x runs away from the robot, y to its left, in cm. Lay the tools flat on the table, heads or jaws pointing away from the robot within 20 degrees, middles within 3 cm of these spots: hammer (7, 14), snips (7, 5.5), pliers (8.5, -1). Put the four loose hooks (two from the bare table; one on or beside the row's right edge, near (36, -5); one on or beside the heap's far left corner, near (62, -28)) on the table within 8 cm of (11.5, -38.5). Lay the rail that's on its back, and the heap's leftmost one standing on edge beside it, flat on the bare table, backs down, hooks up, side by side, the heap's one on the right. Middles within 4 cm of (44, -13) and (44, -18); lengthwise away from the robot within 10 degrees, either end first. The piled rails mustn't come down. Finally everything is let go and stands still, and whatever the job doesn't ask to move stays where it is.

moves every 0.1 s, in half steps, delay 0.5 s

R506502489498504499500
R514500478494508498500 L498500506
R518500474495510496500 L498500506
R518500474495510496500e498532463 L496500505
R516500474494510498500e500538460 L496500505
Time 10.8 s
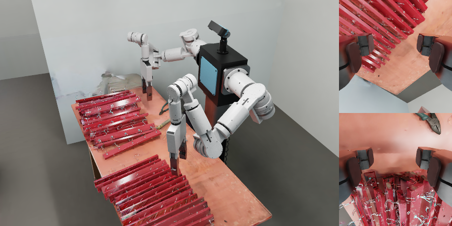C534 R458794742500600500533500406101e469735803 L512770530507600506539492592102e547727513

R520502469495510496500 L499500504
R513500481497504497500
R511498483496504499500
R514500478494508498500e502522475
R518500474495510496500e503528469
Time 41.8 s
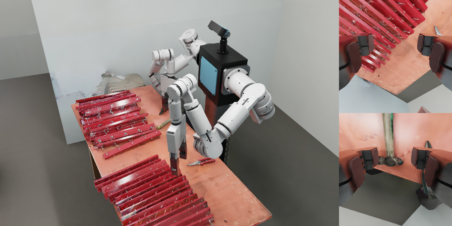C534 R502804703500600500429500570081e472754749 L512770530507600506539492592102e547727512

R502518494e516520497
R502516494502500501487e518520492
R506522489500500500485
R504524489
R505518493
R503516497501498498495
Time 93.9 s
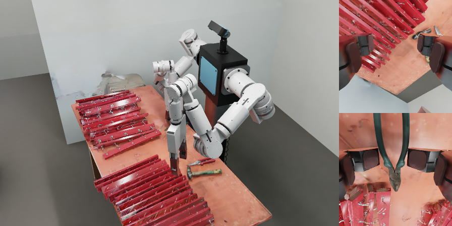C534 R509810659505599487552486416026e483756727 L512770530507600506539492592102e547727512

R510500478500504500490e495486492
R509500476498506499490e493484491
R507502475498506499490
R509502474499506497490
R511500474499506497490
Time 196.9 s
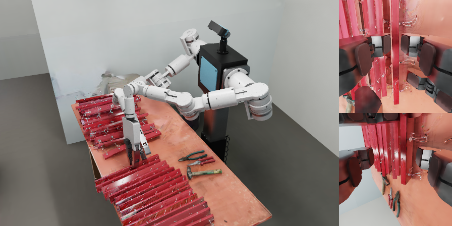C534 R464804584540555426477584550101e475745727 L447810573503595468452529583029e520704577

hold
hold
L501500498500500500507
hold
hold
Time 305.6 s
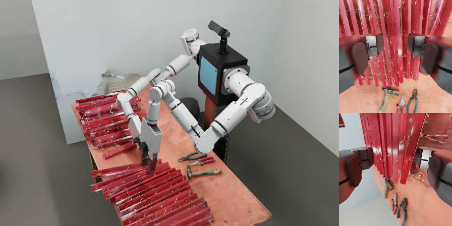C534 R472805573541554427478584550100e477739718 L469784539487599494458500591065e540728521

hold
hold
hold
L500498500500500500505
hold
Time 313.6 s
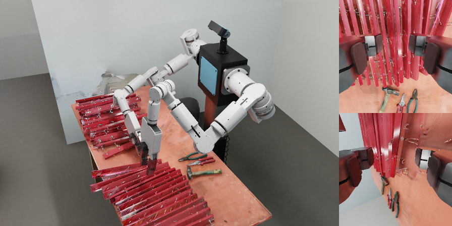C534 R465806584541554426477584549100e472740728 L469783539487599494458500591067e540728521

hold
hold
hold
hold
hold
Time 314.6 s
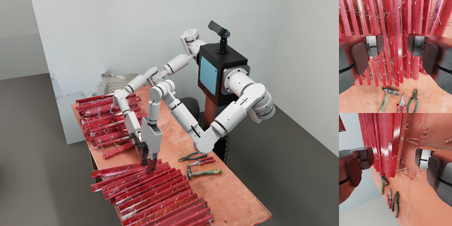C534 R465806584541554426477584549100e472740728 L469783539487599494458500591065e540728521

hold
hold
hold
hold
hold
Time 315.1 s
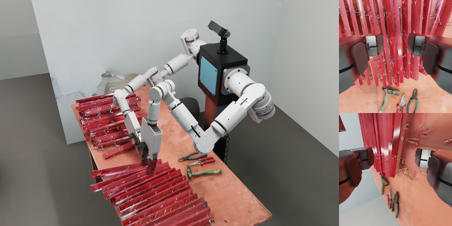C534 R465806584541554426477584549100e472740728 L469783539487599494458500591065e540728521

hold
L500500500500500500505
hold
hold
L500500500500500500507
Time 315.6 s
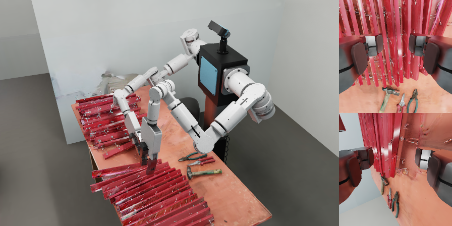C534 R465806584541554426477584549100e472740728 L469783539487599494458500591064e540728521

hold
hold
L500500500500500500505
hold
hold
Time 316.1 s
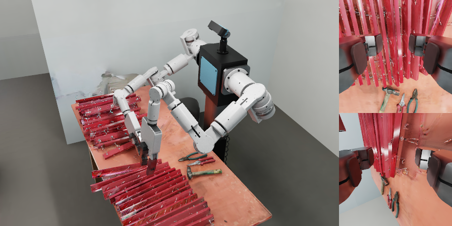C534 R465806584541554426477584549100e472740728 L469783539487599494458500591067e540728521

hold
hold
hold
hold
hold
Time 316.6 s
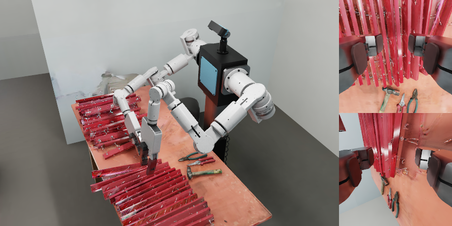C534 R465806584541554426477584549100e472740728 L469783539487599494458500591067e540728521

L500500500500500500506
hold
hold
L500500500500500500505
hold
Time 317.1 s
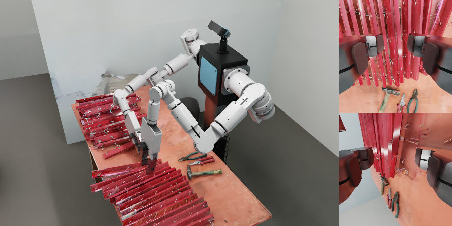C534 R465806584541554426477584549100e472740728 L469783539487599494458500591065e540728521

hold
hold
hold
hold
hold
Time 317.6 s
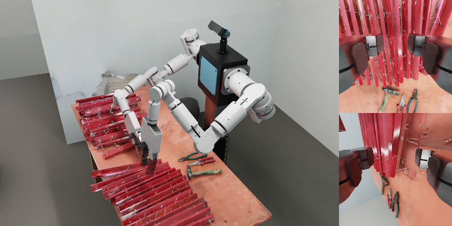C534 R465806584541554426477584549100e472740728 L469783539487599494458500591065e540728521

hold
L500500500500500500506
hold
R499502508507506505500
R500506519516512508500 L500500500500500500505
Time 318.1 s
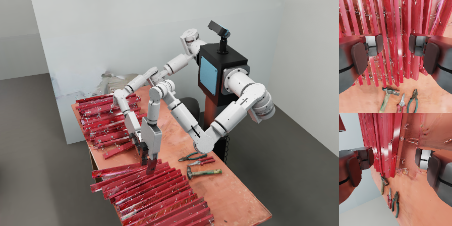C534 R465806584541554426477584549100e472740728 L469783539487599494458500591064e540728521

R501506528517512511500
R501506526517512511500
R503506527512516507500
R504504529507518505500e490512556
R505502523504512501500e500522536 L500500500500500500505
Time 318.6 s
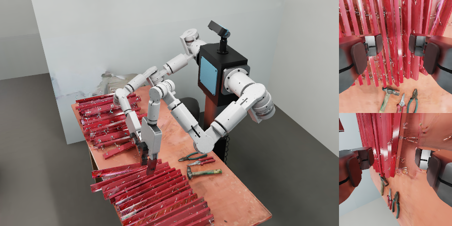C534 R465806585538558428478581554099e470740732 L469783539487599494458500591066e540728521

R511498517504514501500
R514500520506520502500
R510502519503512503500e502514529 L500500500500500500506
R511500517499508502500e510528520
R520498516498508499500
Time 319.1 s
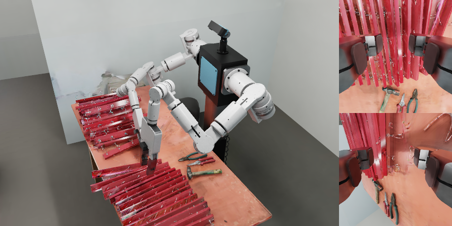C534 R466808591523568431482573566099e464738746 L469783539487599494458500591067e540728521

R525500520500508500500 L500500500500500500505
R514500514502506501500
R517500512500504500500e516532508
R522500516500506500500e521542512
R529498515498506499500
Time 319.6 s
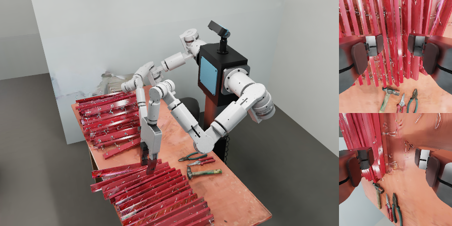C534 R468807596514570430490572569101e464742753 L469783539487599494458500591066e540728521

R521500512500504500500
R521502514500506500500
R522500516500508500500e520532509
R526500518500506500500e524538509 L500500500500500500506
R524498511
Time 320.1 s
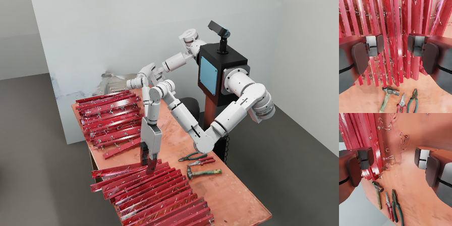C534 R473808600510570429494571570101e467747758 L469783539487599494458500591065e540728521

R523498513500504500500
R522500516500508500500 L500500500500500500505
R524500517500508500500e518526509
R521500514e522528504
R521498512498504499500
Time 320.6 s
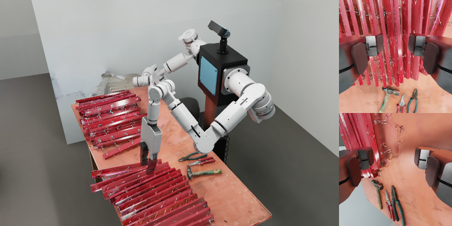C534 R478808604505570429498571570100e470752761 L469783539487599494458500591064e540728521

R522500516
R525500520500502500500
R519500518
R520500516
R521500518e514518507 L500500500500500500506
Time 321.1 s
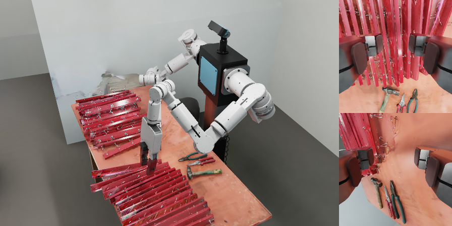C534 R483808608501570429502571570100e473756763 L469783539487599494458500591065e540728521

R523500519e516520508
R522500516
R521500518 L500500500500500500506
R520500520
R520500520500498500500
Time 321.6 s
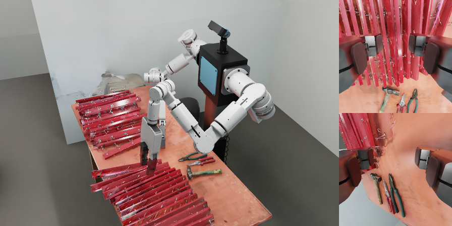C534 R489808612501570428503571570101e475759766 L469783539487599494458500591067e540728521

R519500519
R515500523e518518515
R515500524500498500500e520520516
R516500525
R513500524
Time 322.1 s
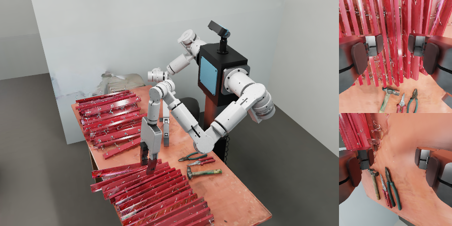C534 R495808617501570428503572570101e478762769 L469783539487599494458500591066e540728521

R511500523500496500500 L500500500500500500506
R508500526500494500500
R506500530500494500500e516510527
R507502528500494500500e519512524 L500500500500500500505
R506502525501494498500
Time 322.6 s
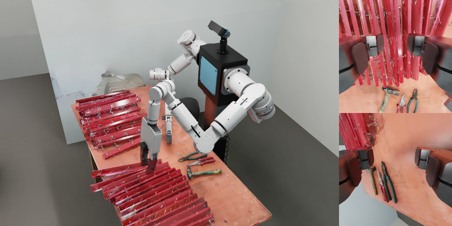C534 R499808623502570428502572570101e481765774 L469783539487599494458500591065e540728521

R501500528500494500500
R498500529500494500500
R498502529500494500500
R496502528500494500500e517508523
R498502529502494501500e520510522
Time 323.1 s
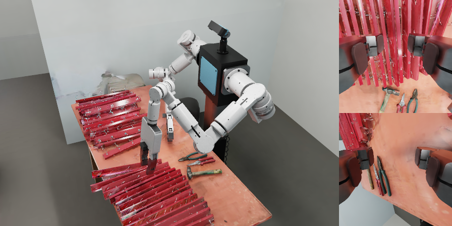C534 R501808630506570429498571570101e483766781 L469783539487599494458500591064e540728521

R499500527501494498500
R498498525 L500500500500500500506
R494502528500496500500
R495502530500492500500
R494502530500494500500e515504523 L500500500500500500506
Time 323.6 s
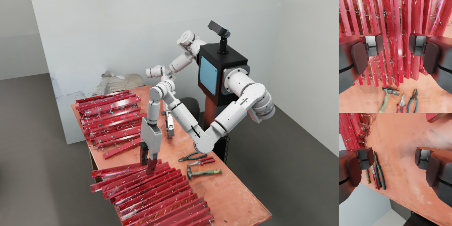C534 R501808637510570429493571570101e485765789 L469783539487599494458500591064e540728521

R494502528502496501500e517506517
R497500526500496500500
R494498528500496500500
R494502530500496500500
R493500525
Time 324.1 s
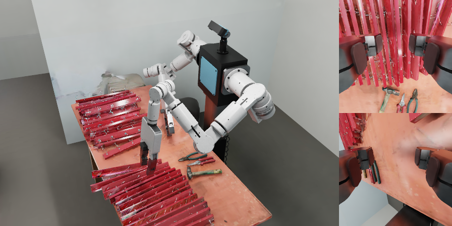C534 R501808644515570430489571569101e487764795 L469783539487599494458500591066e540728521

R492502527500498500500
R491502526500496500500e514504514
R490502528e517506512 L500500500500500500505
R491500524
R491500524500498500500
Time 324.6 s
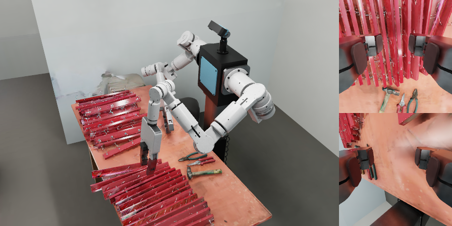C534 R500808651517570431486571569101e491764801 L469783539487599494458500591067e540728521

R491500526500496500500 L500500500500500500506
R490500528
R491502526503498499500
R489502526e509502510 L500500500500500500505
R489500526500498500500e515504512
